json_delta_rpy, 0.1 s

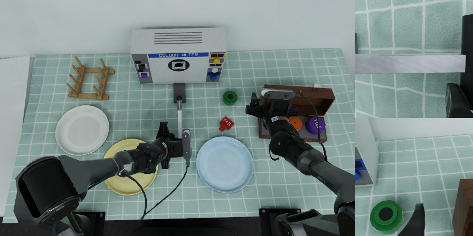R 366 -262 137, 86 -4 -51, -7 -100 -3, 66. L 263 32 33, 48 -23 -85, -87 -1 -49, 18. Camera 3 -5 858, 38 2 -92, 0 -100 -2

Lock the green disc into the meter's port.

{"right": {"position": {"x": 5.0, "y": 14.0, "z": 0.3}, "rotation": {"roll": 0.2, "pitch": 0.1, "yaw": -0.5}, "grip": 0.68}, "left": {"grip": 0.00}}
